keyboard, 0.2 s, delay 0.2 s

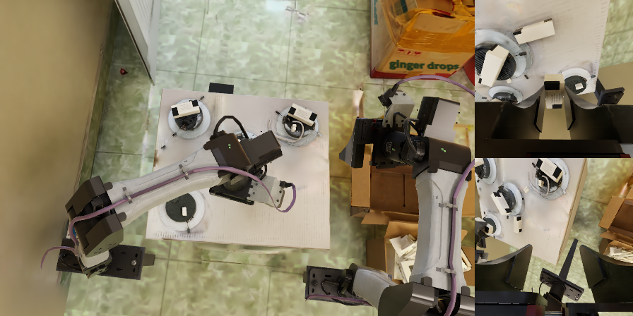R 275 847 233, -38 82 44, 92 35 14, 84. L -28 923 173, 10 99 -10, -30 -7 -95, 30. Camera 1037, 0 97 25, 100 0 0

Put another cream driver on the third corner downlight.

R> x1 L> a12 f3 s2 q8 x30
